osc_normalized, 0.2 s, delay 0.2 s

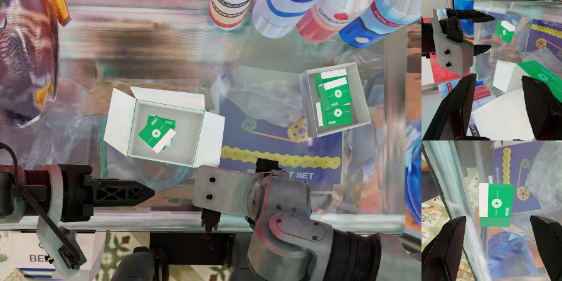R 241 -96 56, -2 -1 -100, 99 -17 -1, 56. L 244 62 124, -1 -86 -51, -2 51 -86, 43. Camera 301 3 699, 1 -5 -100, 3 -100 5

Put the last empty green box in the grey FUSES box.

[-0.006, -0.003, -0.123, -0.003, 0.005, -0.003, -0.36, -0.022, -0.012, 0.002, -0.014, -0.091, -0.133, -0.03]
